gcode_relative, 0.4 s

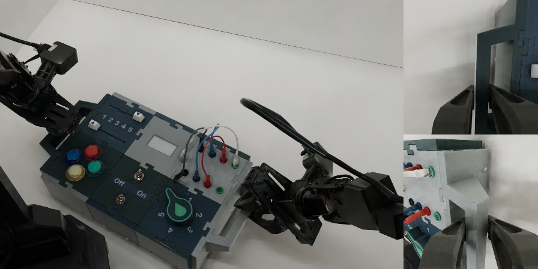R 251 91 71, -2 64 -77, 1 -77 -64, 21. L 218 471 81, 25 0 -97, 1 -100 1, 15. Camera -84 -16 795, 49 28 -83, 50 -86 0

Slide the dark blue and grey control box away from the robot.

T1 G91 G1 X33.0 Y-19.4 Z1.6 A-0.1 B-0.1 C-0.1 S0.0
T2 G91 G1 X33.8 Y-19.5 Z1.3 A0.0 B0.0 C-0.4 S12.6
